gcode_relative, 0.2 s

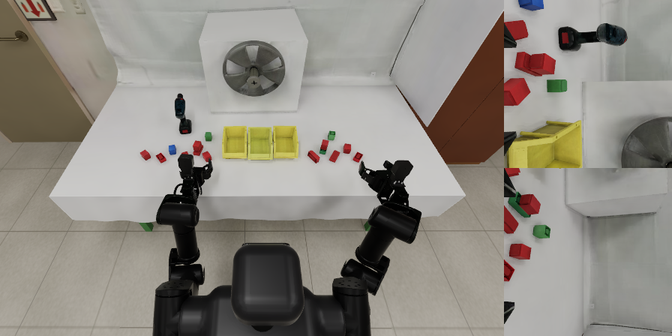R 540 -464 164, 99 3 -13, 3 -100 -6, 94. L 612 249 97, 98 -1 -21, -1 -100 1, 82. Camera -94 18 923, 62 0 -78, -1 -100 -1

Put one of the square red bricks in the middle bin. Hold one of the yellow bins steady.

T1 G91 G1 X40.8 Y32.6 Z-17.3 A-0.9 B5.7 C-5.4 S78.3
T2 G91 G1 X37.1 Y-37.9 Z1.7 A0.6 B6.7 C0.3 S55.4
